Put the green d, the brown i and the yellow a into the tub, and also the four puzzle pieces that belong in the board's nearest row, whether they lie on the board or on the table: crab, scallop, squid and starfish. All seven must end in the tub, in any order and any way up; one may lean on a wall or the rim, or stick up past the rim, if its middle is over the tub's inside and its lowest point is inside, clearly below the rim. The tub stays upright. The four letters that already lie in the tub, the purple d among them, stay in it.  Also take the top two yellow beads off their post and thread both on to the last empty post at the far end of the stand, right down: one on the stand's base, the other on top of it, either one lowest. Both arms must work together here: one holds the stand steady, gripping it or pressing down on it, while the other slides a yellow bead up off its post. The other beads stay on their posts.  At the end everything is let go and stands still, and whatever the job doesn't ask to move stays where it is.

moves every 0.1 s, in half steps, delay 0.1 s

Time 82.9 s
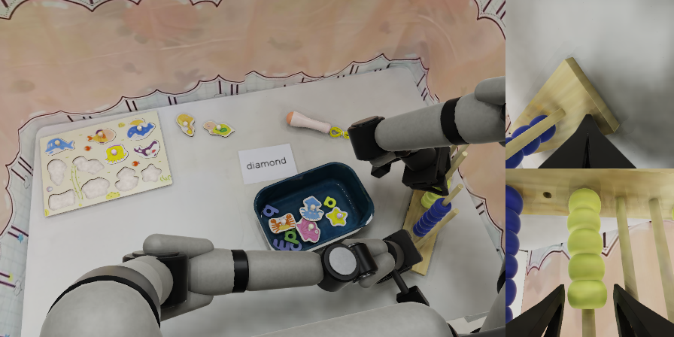C562 R599692343570568477533499594041e582594315 L579714313556580522425560471000e468645285

R494504501498498502460 L493510496
R496502501500498500471 L493510496
R496502501500498502471 L493510496
R496502499500498502471 L493510496
L493510496
L493510496
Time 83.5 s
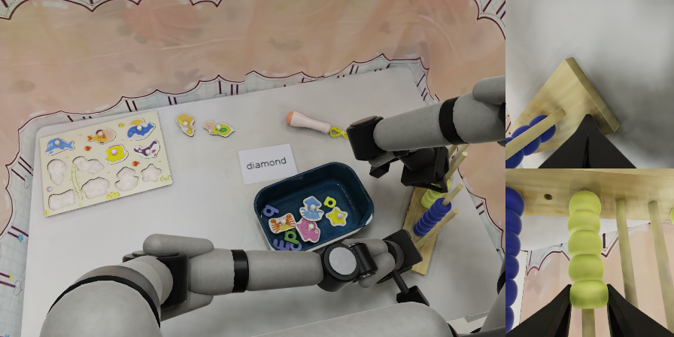C562 R598692343570568477532499595029e582593315 L579714313556580522425560471000e468645285

L493510496
L493510496
L493510496
L493510496
L493510496
L493510496
R500484500 L493510496
R502468500 L493510496
R503444503 L493510496
R506432501 L493510496
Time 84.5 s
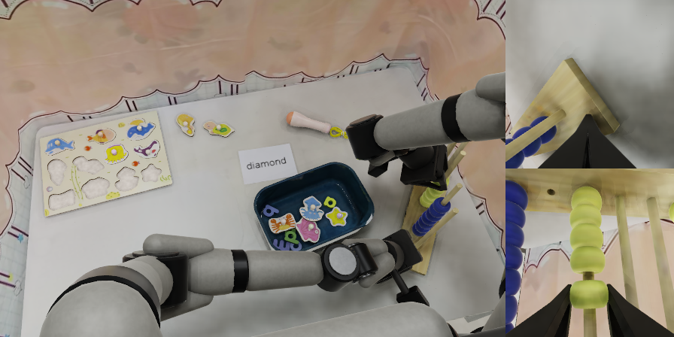C562 R597689344570569479529500596029e582590314 L579714313556580522425560471000e468645285

R508426502 L493510496
R508426502 L493510496
R508426502e488436479 L493510496
R506426501e487438477 L493510496
R505424503 L493510496
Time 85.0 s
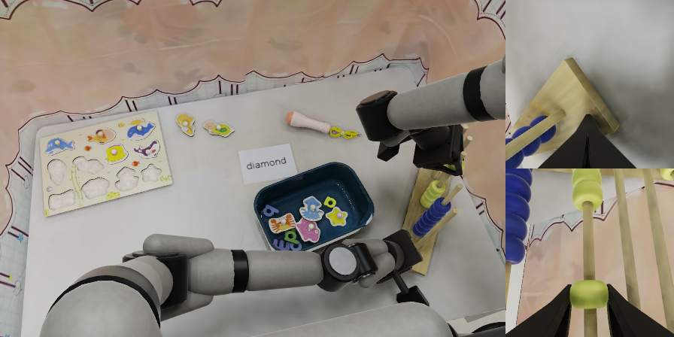C562 R599671344569569477531500595029e581574309 L579714313556580522425560471000e468645285

R499426506 L492510498
R503426507 L492510498
R504428509 L492510498
R519456543498504498490 L493510496
R533482573496506499490 L492510498
